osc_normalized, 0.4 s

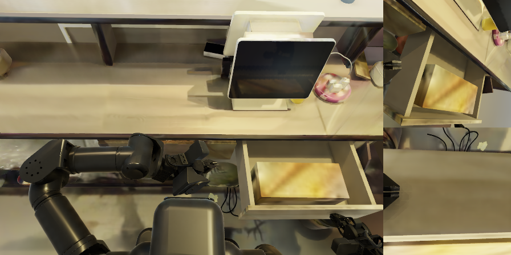R 188 -601 -75, 72 18 -67, 69 0 73, 0. L 334 -100 112, 28 -77 -57, -94 -34 0, 0. Camera -2 2 958, 51 -3 -86, -1 -100 2

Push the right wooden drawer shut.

[0.293, 0.049, 0.003, 0.000, 0.000, 0.000, 1.00, 0.000, 0.000, 0.000, 0.000, 0.000, 0.000, 1.00]
